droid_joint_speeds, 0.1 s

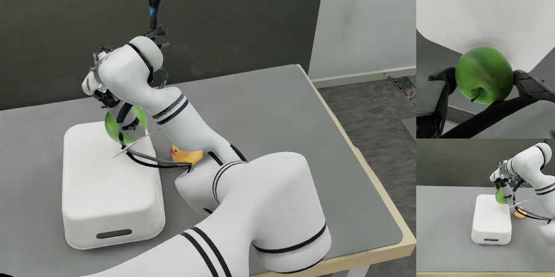R joints 54 -77 -107 90 10 -89 -11, 463 146 164, -6 -35 -93, 93 32 -18, 72, tips 26 20 157, 23 120 166, 3 66 88, -17 69 82, -37 70 77. Camera -287 144 861, 69 -15 -71, -21 -98 0

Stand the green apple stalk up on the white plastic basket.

[0.04, -0.12, -0.11, -0.23, -0.02, 0.20, -0.03, 0.40, 0.000, 0.000, 0.000, 0.000, 0.000, 0.000, 0.000, 0.000, 0.000, 0.000, 0.000, 0.000, 0.000, 0.000, 0.000]
